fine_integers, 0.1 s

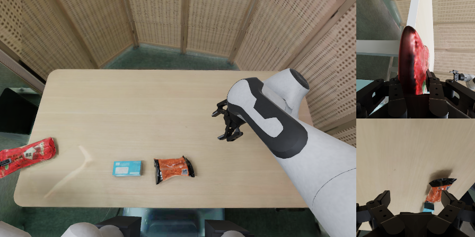R 449 -162 203, -10 46 -88, -97 -22 0, 85. L 297 736 28, 52 -82 -26, 14 -22 97, 29. Camera 206 -20 903, 36 1 -93, 4 -100 0
44930,-16200,20277,-21783,17370,5440,8469,29712,73578,2801,17740,5173,3953,2915

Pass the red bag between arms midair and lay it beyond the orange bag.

44958,-15957,20250,-21384,17850,6070,8500,29715,73494,3996,17729,5160,3949,17
